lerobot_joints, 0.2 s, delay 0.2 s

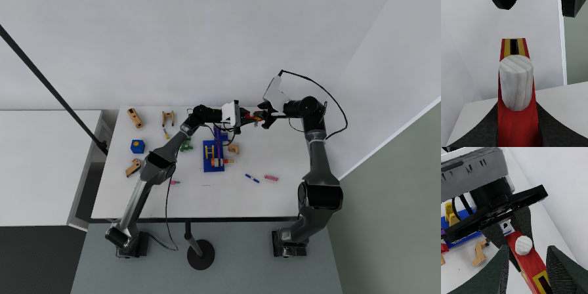R joints -3 97 -96 41 65 -79, 421 -191 312, 49 58 -65, 86 -46 24, 35. L joints -31 144 -137 -83 56 101, 451 -178 229, 9 -98 -18, -98 -5 -21, 22. Camera -120 -36 980, 50 -1 -87, 0 -100 1
{"right_j1.pos": -2.8, "right_j2.pos": 97.2, "right_j3.pos": -96.2, "right_j4.pos": 40.7, "right_j5.pos": 65.3, "right_j6.pos": -79.3, "right_grip.pos": 37, "left_j1.pos": -31.2, "left_j2.pos": 144.3, "left_j3.pos": -137.0, "left_j4.pos": -82.9, "left_j5.pos": 56.1, "left_j6.pos": 100.9, "left_grip.pos": 23}

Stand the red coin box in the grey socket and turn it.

{"right_j1.pos": -3.3, "right_j2.pos": 96.9, "right_j3.pos": -96.4, "right_j4.pos": 40.6, "right_j5.pos": 66.3, "right_j6.pos": -79.1, "right_grip.pos": 37, "left_j1.pos": -31.2, "left_j2.pos": 144.3, "left_j3.pos": -137.0, "left_j4.pos": -82.9, "left_j5.pos": 56.1, "left_j6.pos": 100.9, "left_grip.pos": 0}
